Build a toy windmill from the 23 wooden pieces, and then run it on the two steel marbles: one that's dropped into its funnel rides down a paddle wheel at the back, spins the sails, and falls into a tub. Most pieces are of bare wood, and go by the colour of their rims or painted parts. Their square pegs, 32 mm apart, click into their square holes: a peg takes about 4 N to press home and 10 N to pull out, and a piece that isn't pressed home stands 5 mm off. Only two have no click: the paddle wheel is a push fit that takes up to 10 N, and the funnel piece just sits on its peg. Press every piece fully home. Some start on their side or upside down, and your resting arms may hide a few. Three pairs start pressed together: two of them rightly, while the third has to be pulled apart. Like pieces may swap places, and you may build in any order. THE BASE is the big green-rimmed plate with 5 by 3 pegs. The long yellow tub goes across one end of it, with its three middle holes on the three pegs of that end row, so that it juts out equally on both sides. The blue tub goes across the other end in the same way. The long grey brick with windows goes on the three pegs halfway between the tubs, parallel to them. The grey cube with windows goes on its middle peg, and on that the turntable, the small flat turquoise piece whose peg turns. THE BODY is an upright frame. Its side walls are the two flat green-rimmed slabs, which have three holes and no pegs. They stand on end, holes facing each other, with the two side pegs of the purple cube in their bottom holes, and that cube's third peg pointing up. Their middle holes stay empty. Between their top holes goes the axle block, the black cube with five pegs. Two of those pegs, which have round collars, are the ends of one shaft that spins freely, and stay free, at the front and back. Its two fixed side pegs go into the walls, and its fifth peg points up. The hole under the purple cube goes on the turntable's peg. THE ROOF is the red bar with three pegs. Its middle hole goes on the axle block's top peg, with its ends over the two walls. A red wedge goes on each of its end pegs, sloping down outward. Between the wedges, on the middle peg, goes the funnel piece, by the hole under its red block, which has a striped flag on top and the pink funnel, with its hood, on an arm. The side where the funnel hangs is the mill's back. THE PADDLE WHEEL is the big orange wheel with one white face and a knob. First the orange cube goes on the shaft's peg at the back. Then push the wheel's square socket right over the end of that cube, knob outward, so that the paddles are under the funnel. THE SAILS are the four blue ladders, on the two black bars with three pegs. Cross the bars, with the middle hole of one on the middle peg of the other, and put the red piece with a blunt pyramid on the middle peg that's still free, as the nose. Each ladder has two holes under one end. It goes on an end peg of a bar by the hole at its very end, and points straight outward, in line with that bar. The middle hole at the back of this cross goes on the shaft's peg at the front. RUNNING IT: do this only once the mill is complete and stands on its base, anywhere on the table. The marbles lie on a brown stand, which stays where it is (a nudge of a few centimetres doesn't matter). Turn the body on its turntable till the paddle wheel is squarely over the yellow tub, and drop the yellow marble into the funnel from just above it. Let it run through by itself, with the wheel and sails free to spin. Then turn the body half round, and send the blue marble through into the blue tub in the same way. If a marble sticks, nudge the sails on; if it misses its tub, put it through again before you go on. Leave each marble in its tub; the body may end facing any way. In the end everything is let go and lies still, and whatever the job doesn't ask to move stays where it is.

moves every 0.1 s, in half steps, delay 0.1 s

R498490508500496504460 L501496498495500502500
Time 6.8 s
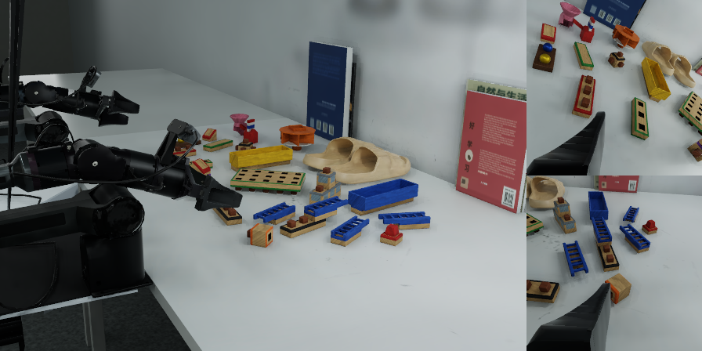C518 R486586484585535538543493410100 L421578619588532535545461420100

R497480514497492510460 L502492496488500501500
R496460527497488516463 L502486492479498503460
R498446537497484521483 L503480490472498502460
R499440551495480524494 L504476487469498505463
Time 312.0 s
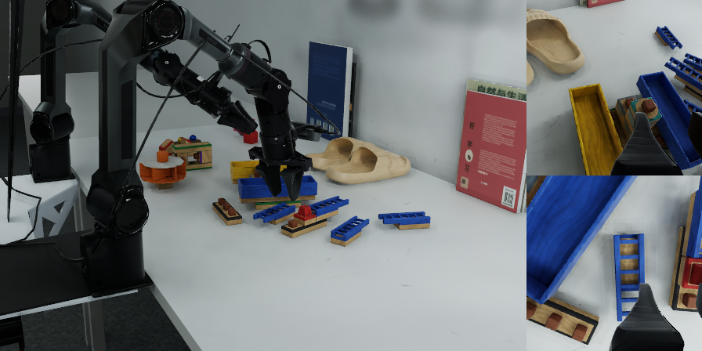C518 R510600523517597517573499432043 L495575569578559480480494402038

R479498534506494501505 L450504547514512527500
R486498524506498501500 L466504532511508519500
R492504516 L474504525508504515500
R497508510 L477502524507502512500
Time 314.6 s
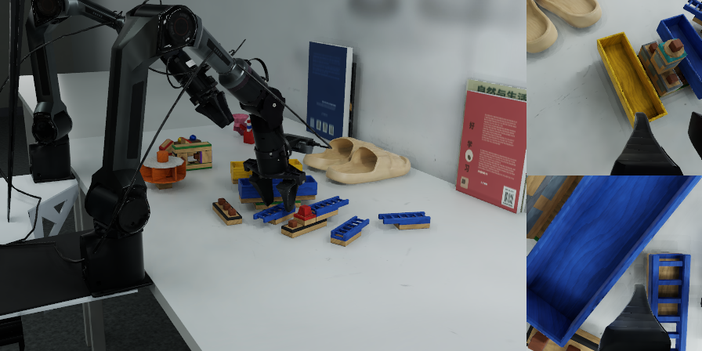C518 R509610530517596521574502433048 L483577582562577483474499403038

R501518503
R500516500
R500514500
R500512500
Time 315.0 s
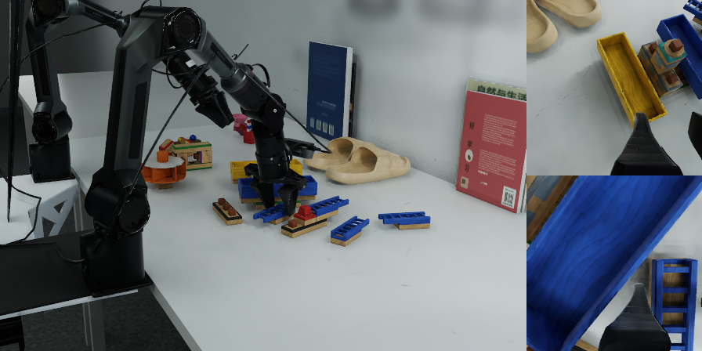C518 R509612531517596521574502433048 L483577582562577483474499403038

R498508499
R498504499
R497502496500498500460
R497502496500498500460
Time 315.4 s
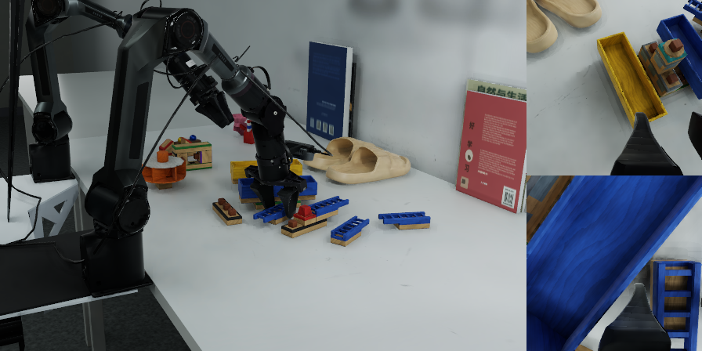C518 R509613531517596521574502433034 L483577582562577483474499403038

R499502497500498500466
R499502497500498500470
R499502497500500500470
R498502499500500500470
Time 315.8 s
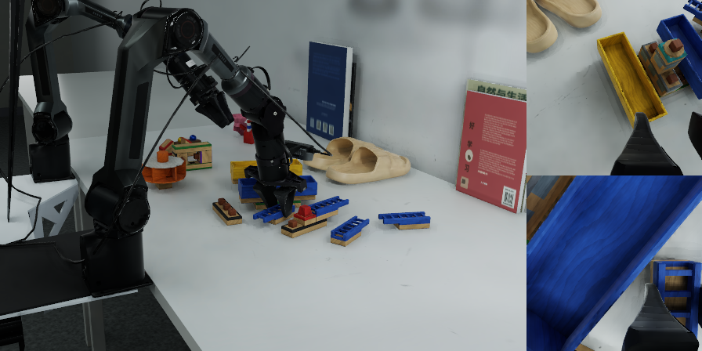C518 R509613531517596521575502434031 L483577582562577483474499403038

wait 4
R499486497
R499470497
R502446492
R506424487501502498490
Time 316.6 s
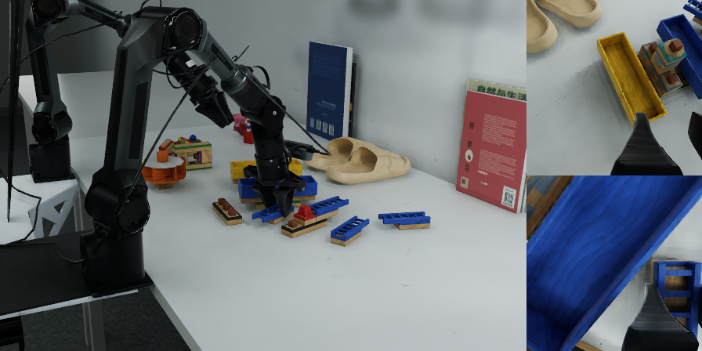C518 R508612530515597521575502434031 L483577582562577483474499403038

R511398477502504496490
R513382464502506496490
R513398442499510497490
R512422426497512496490
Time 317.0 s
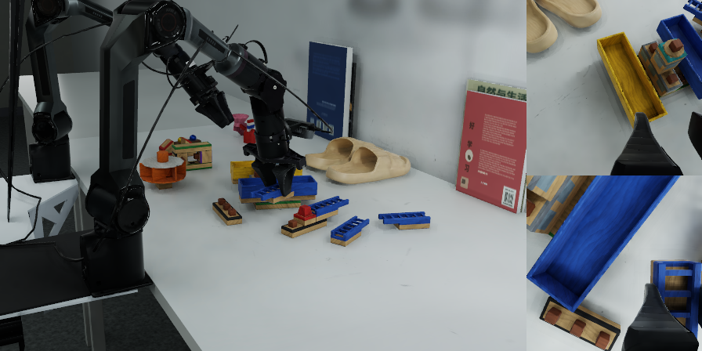C518 R508599527516596522573503432031 L483577582562577483474499403038

R512448430497510496490
R510486434497508496490
R509516437497506496490
R507528445499506497490
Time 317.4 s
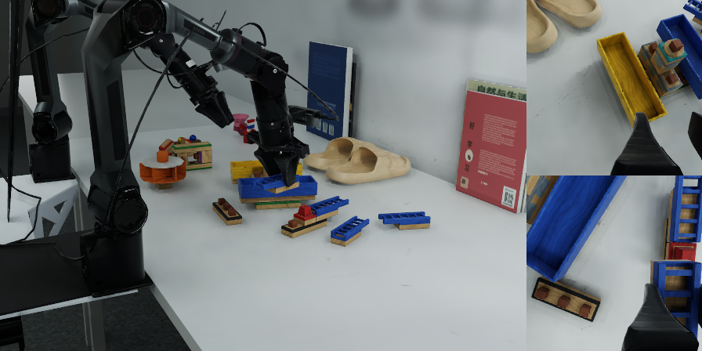C518 R509594514517597519568502426031 L483577582562577483474499403038

R511520461500504496490
R511514477503504495490
R511512487503502495490
R511510492503502495490
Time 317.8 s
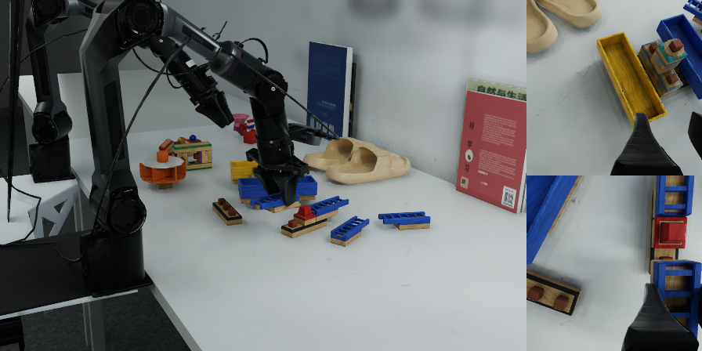C518 R509600509517597518566502425031 L483577582562577483474499403038

R512508495
R511508496
R508510497
R507512499
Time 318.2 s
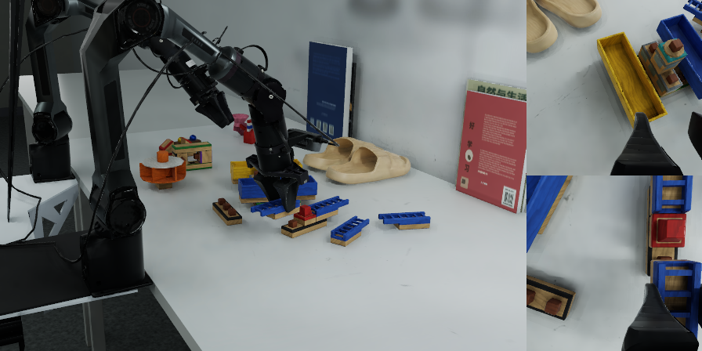C518 R509602508519596518566502425031 L483577582562577483474499403038

R507512499
R509508500
R509502500
R509498500
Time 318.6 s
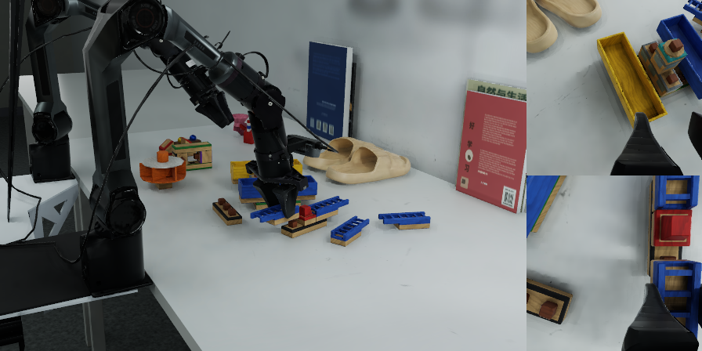C518 R509605508519596518566502425031 L483577582562577483474499403038

R509496500
R507494499
R506496501
R506494501
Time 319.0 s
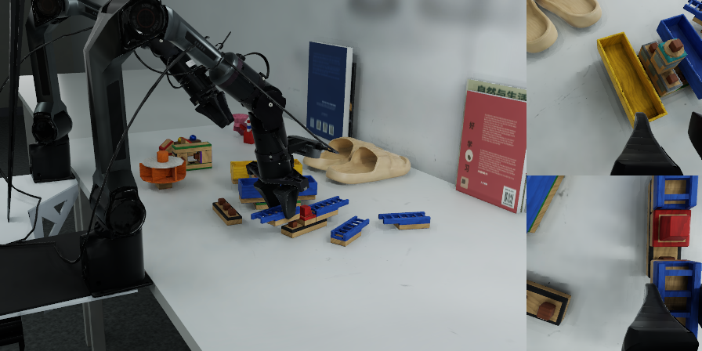C518 R510605508519596518566502425031 L483577582562577483474499403038

R506494501
R505496503
R502496501
R500498500
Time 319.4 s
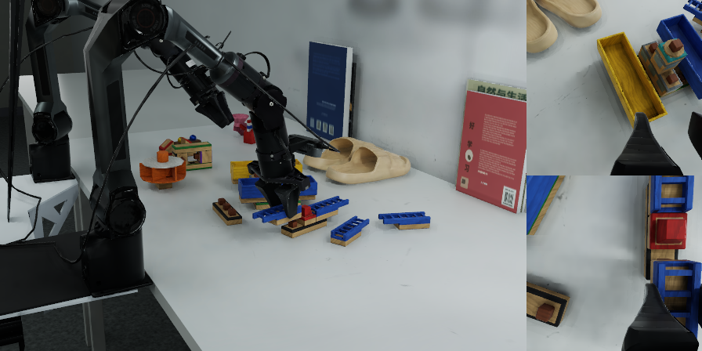C518 R510604508520596519566501425031 L483577582562577483474499403038

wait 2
R504502504
R508506506
R506506505
R504506504
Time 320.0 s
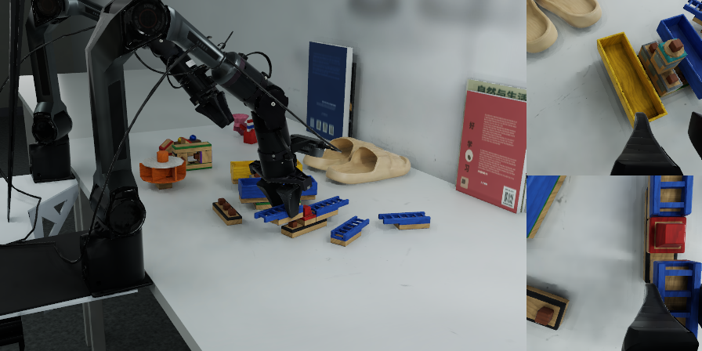C518 R511605508519596518566501425031 L483577582562577483474499403038

R504504504
R504506504
R504506504
R504504504
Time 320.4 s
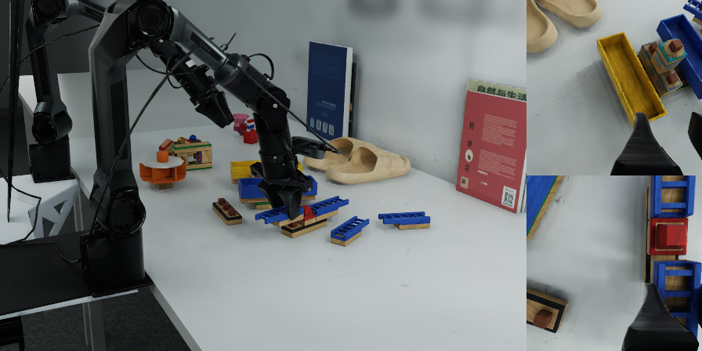C518 R512605508519596518565502424031 L483577582562577483474499403038

R503502504
R503500504
R503500504
R503500504
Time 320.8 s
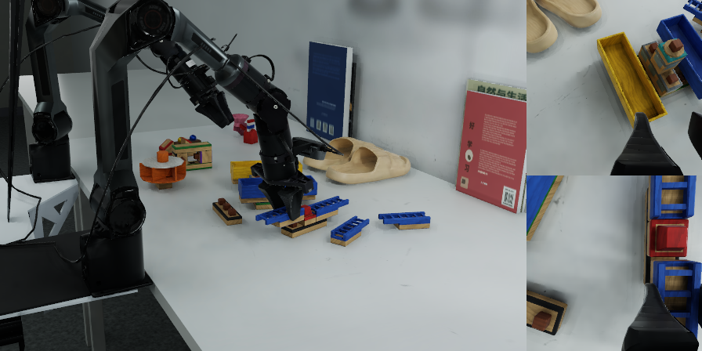C518 R512606509519596518565501424031 L483577582562577483474499403038

hold
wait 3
R497502501
R498504499499500497490
R498506499
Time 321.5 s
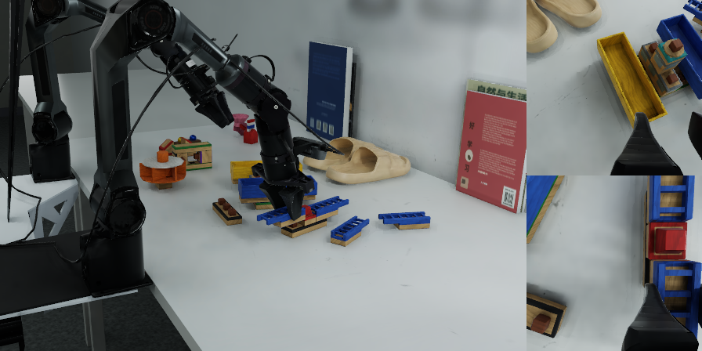C518 R512606509520596519565501424031 L483577582562577483474499403038

R496508498
R495510497
R494512495
R494516495
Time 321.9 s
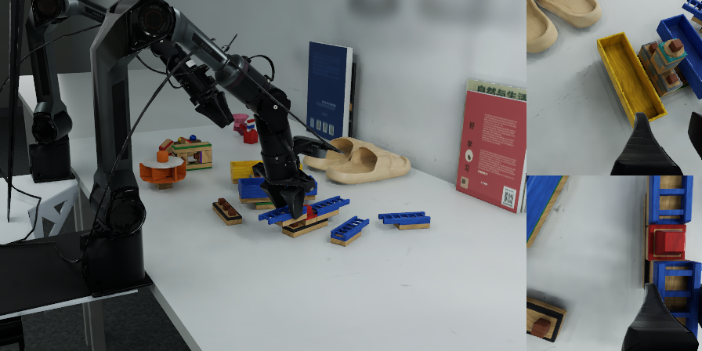C518 R513605510521596519565501424031 L483577582562577483474499403038

R494518495
R487528491495500506490
R478538487493500510490
R467550481490500515490
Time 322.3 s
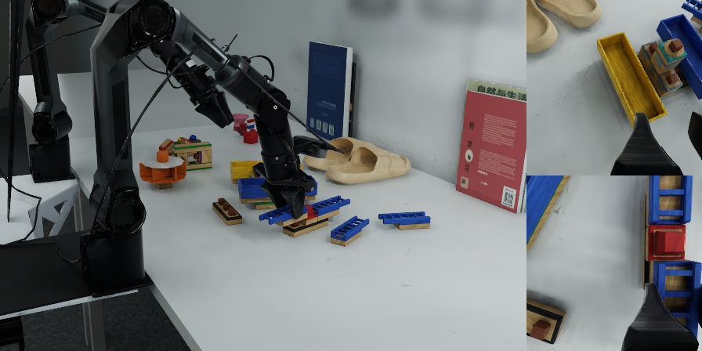C518 R513605510522596520565501424031 L483577582562577483474499403038

R461560476488500519490
R459562475488498521490
R461558476488498519490
R464552478489500517490
R481534488494500508490
R499514497500502500490
R497518496
R492526494
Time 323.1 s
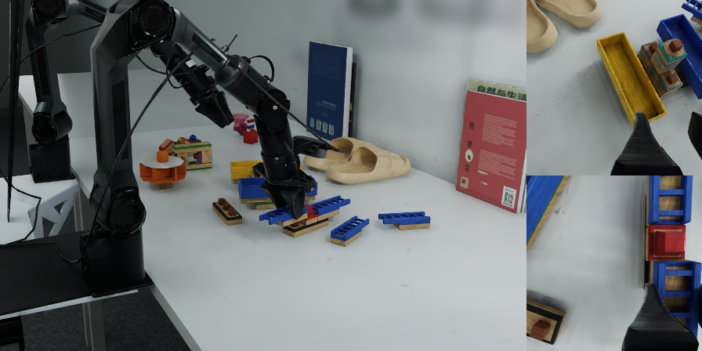C518 R514606510522595520565501424031 L483577582562577483474499403038

R490528493496500504490
R489528490496500504490
R487526489496500504490
R487528489495500506490
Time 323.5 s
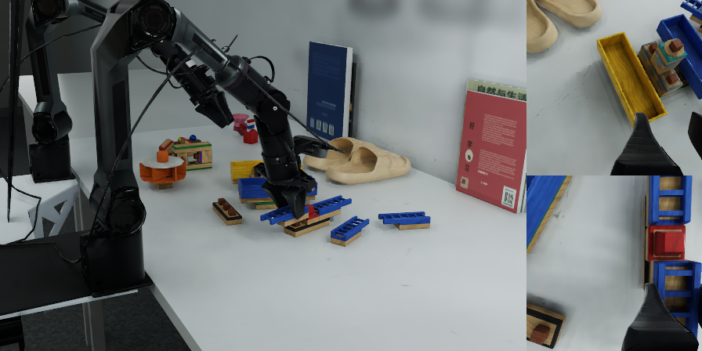C518 R514606510523595521565501424031 L483577582562577483474499403038

R487528489495500506490
R487526489495500506490
R487526489495500506490
R487528489495500506490
R487526489495500506490
R487526489495500506490
R487526489495500506490
R491510496496502507490
R498494499496502507490
R496492498496502507490
R495490497497500505490
R494498495
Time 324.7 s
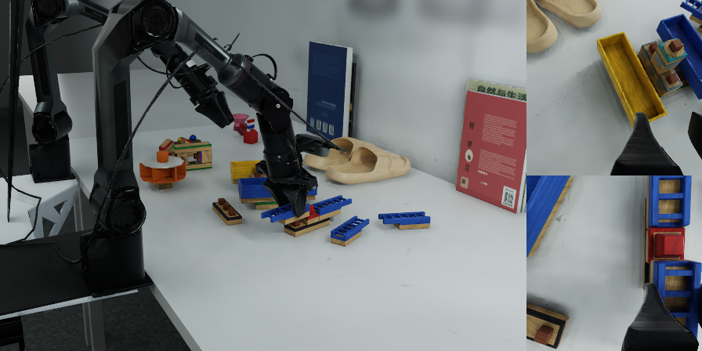C518 R514605511521596520565502424031 L483577582562577483474499403038

R494502495
R496504496
R496506496
R496506496
R496506496
R496504496
R496504496
R496504496
R496504496
R496504496
R497504496
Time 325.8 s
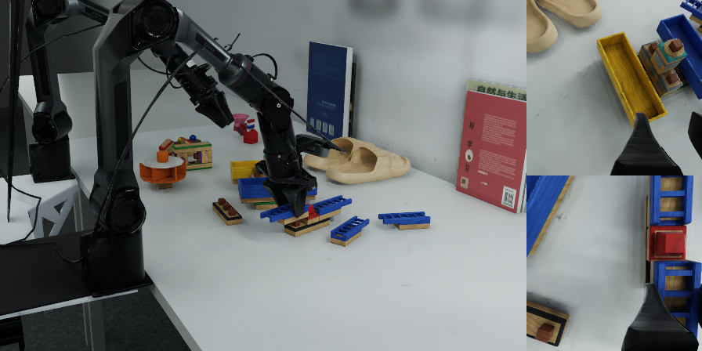C518 R514605511520596520565502424031 L483577582562577483474499403038

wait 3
R498502499
R498506499497500501490
R498508499
R500508500
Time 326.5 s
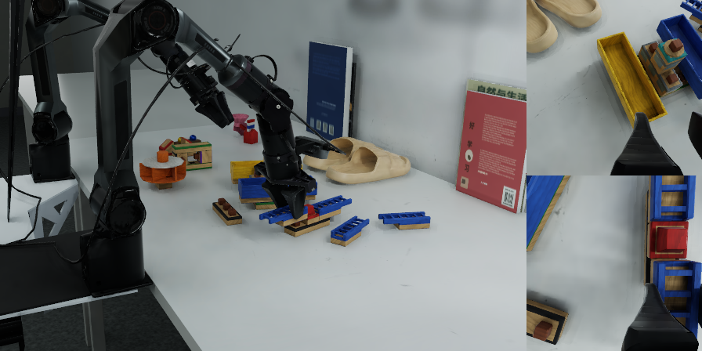C518 R513606510520596518565501424031 L483577582562577483474499403038

R502504501
R504504500
R503504504
R502504505
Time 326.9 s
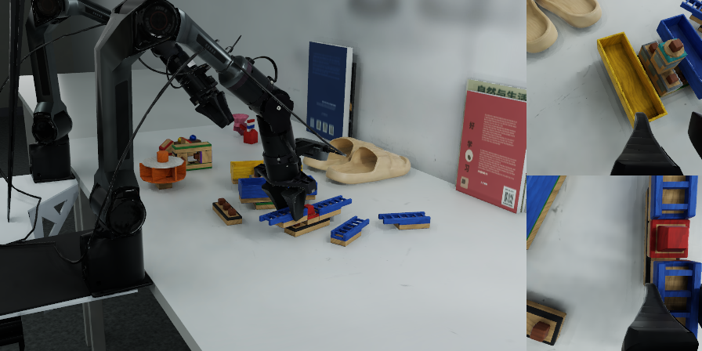C518 R513606510520596518565501424031 L483577582562577483474499403038

R499504506
R497504505
R497504501
R497502496
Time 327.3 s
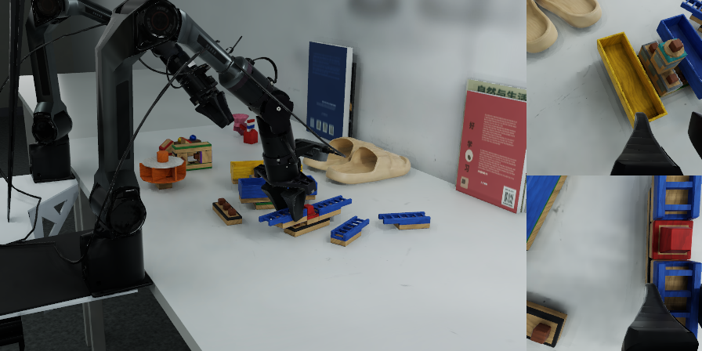C518 R513607510520596518565501424031 L483577582562577483474499403038

R500502496
R504500497
R504500502
R504500504
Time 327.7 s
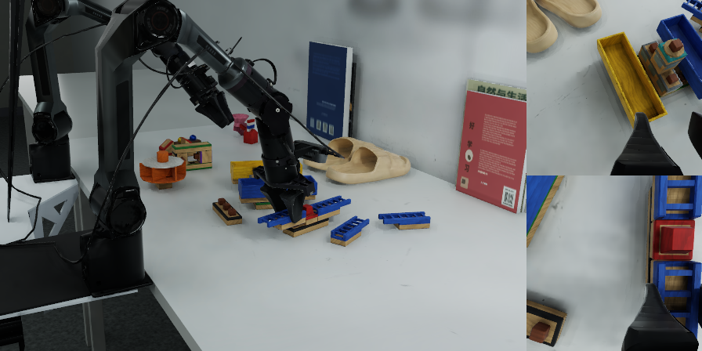C518 R513608510519597518565501424031 L483577582562577483474499403038

R504500504
R505498503
R505498503
R504498504
R504498504
R505498503
R505498503
R503498504
R504498502
hold
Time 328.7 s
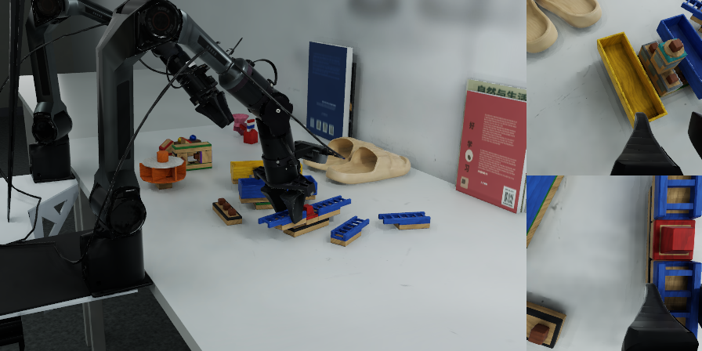C518 R513608510519596518565501424031 L483577582562577483474499403038

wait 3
R491510496498500504490
R484520492496500507490
R474534485494498513490
R467544481492498516490
R465544481492498516490
R465536481492500516490
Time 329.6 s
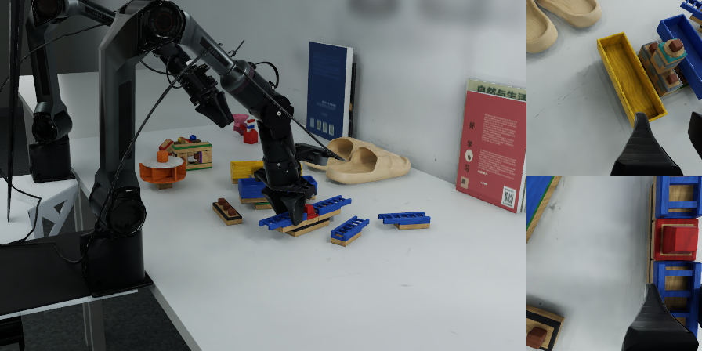C518 R513609510519597518565501424031 L483577582562577483474499403038

R465534481493500514490
R484516492497500505490
R502498501502500496490
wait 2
R495502497
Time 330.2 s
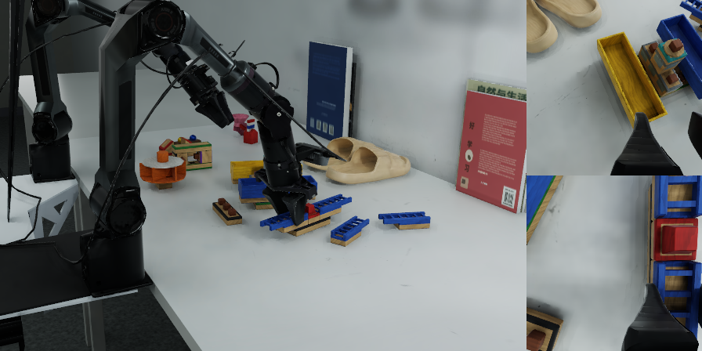C518 R514609511520596519565501424031 L483577582562577483474499403038

R491502496
R493502496
R495502497
R495502497
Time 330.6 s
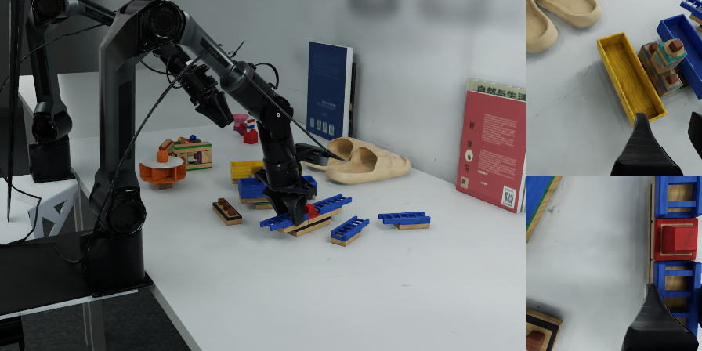C518 R514609510520596519565501424031 L483577582562577483474499403038

R495502497
R495502497
R495502497
R496500498
R496502498
R496502498
R496500498
hold
R498500499499500502514
R500500500500500500509
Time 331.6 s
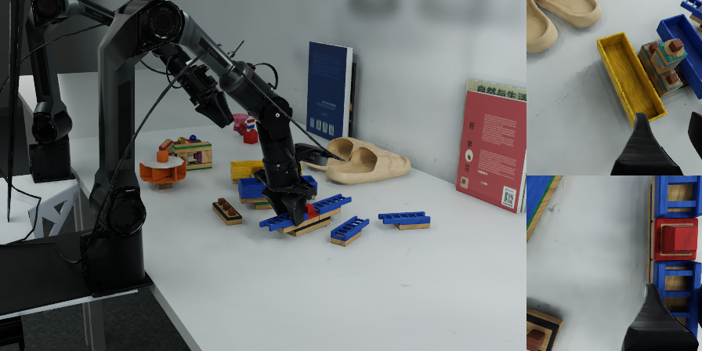C518 R514609510520596519565501424032 L483577582562577483474499403038

R500500500500500500507
R504498502
R507496504
R507496504
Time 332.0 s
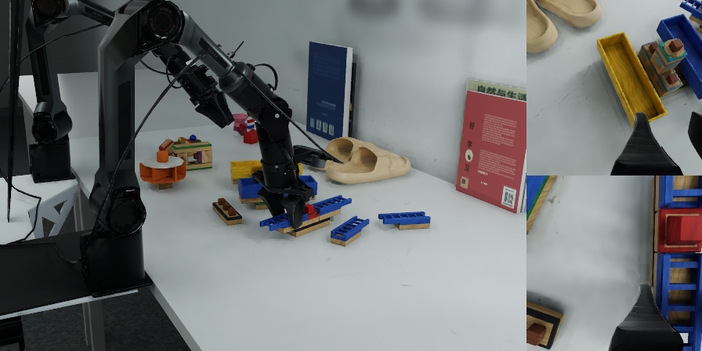C518 R512610510518597518566502424040 L483577582562577483474499403038

R507496504
R507496504
R504480502
R499464497
R491454500498494499500
R481452502496486500500
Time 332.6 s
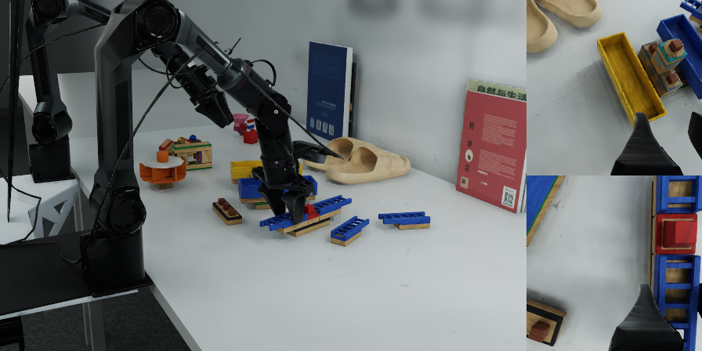C518 R512606510520596519566502425040 L483577582562577483474499403038

R472466511490472502500
R466476519487460503500
R463486522486454502508
R462488523486452502508
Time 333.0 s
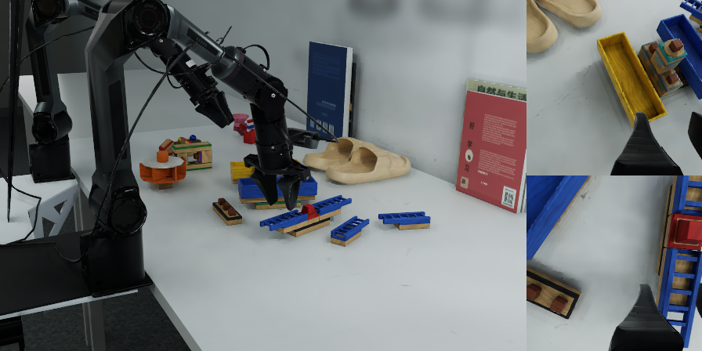C518 R509602512516597519575500434042 L483577582562577483474499403038

R463490522486450502505
R463490522486450502500
R463492520486450502500
R463494520485450504500
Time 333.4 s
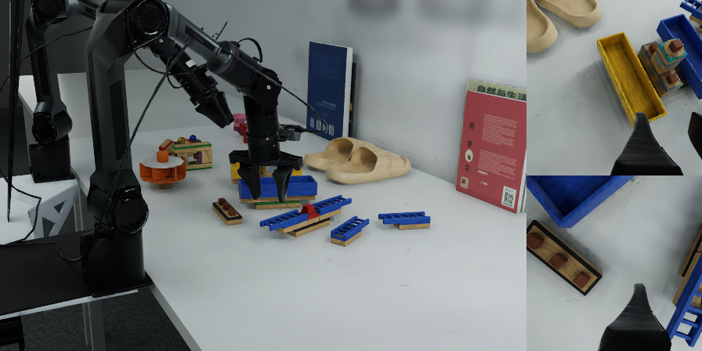C518 R502600517510598516592497460048 L483577582562577483474499403038

R463496517485450504500
R461498516483450503500
R460500514483450503500
R461500512483450503500
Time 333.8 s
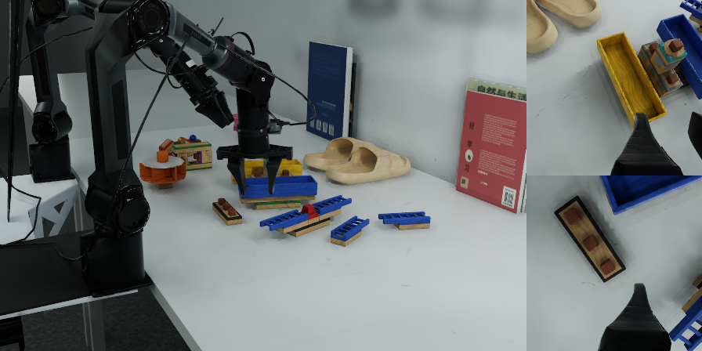C518 R497598522506599513599496486048 L483577582562577483474499403038

R461502512485450504500
R462502510484450505500
R462504508484452505500
R465506507485454504500
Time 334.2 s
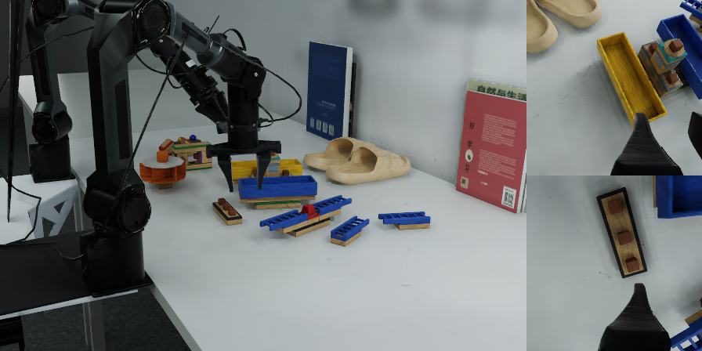C518 R491598525501600508599497513048 L483577582562577483474499403038

R474506503487466503500
R479510501489474504500
R485514499490478502500
R487516498490480502500
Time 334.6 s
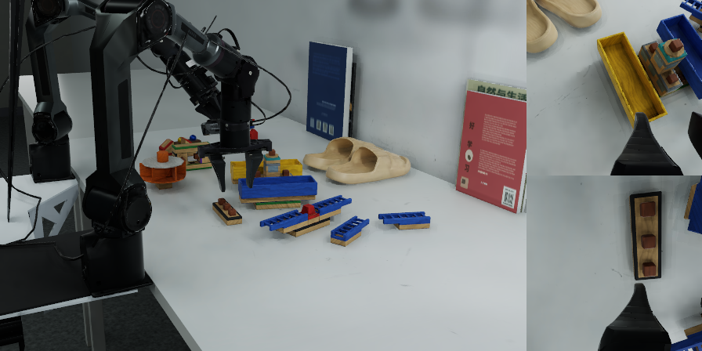C518 R488598527499600505596499529048 L483577582562577483474499403038

R490518497493486501500
R494520495493492501500
R496524494495496502500
R497524492495496502500
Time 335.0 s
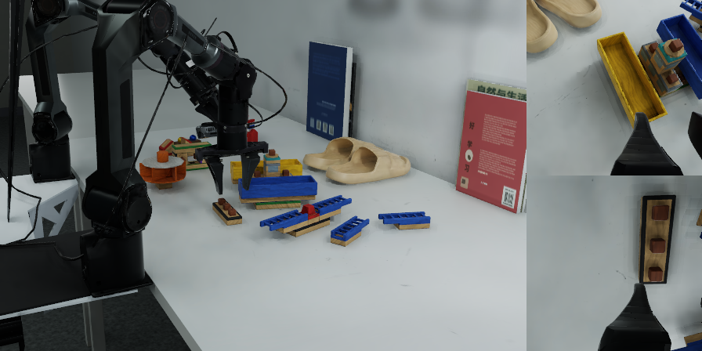C518 R486600527499600503594500534048 L483577582562577483474499403038

R499520493495496502500
R498514495
R496510494
R496510494
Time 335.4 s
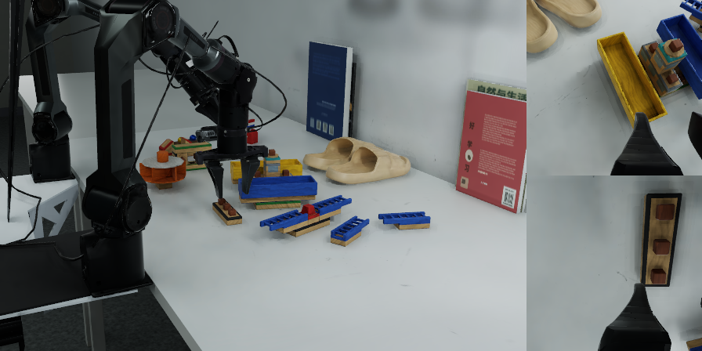C518 R486602527498600503594501535048 L483577582562577483474499403038

R496508494
R499508493
R498508495
R498506495
R500504496
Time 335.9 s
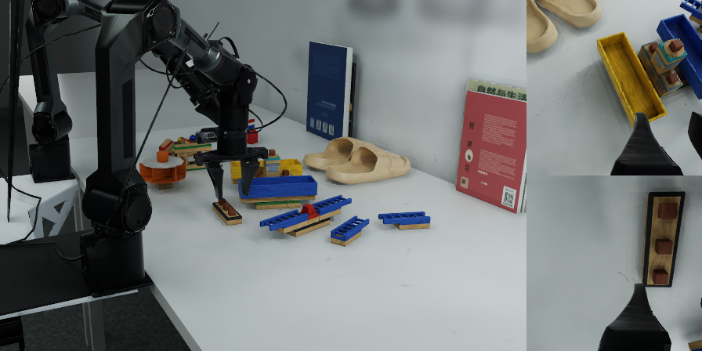C518 R486602526498600501594502535048 L483577582562577483474499403038

hold
hold
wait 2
R500518500
R499532502
